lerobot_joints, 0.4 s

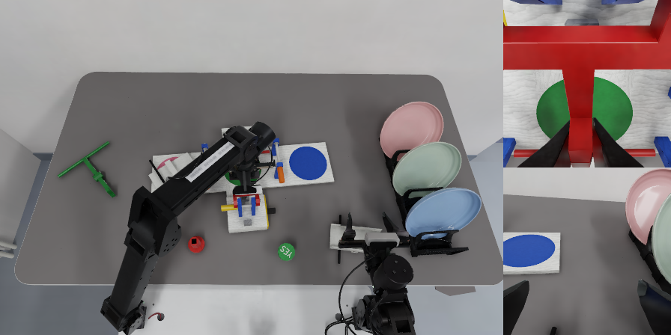R joints 1 0 0 -12 0 -3, 241 -306 122, 96 -1 -26, 0 -100 5, 86. L joints -40 129 117 -70 -6 135, 380 22 84, 15 2 -99, -10 99 0, 12. Camera 16 7 896, 43 -1 -90, 1 -100 1
{"right_j1.pos": 1.1, "right_j2.pos": 0.5, "right_j3.pos": 0.0, "right_j4.pos": -12.0, "right_j5.pos": 0.3, "right_j6.pos": -2.7, "right_grip.pos": 100, "left_j1.pos": -39.8, "left_j2.pos": 129.3, "left_j3.pos": 117.3, "left_j4.pos": -70.3, "left_j5.pos": -6.0, "left_j6.pos": 135.0, "left_grip.pos": 14}

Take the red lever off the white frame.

{"right_j1.pos": 1.1, "right_j2.pos": 0.5, "right_j3.pos": 0.0, "right_j4.pos": -12.0, "right_j5.pos": 0.3, "right_j6.pos": -2.7, "right_grip.pos": 100, "left_j1.pos": -41.5, "left_j2.pos": 125.4, "left_j3.pos": 120.6, "left_j4.pos": -73.2, "left_j5.pos": -11.1, "left_j6.pos": 134.3, "left_grip.pos": 8}
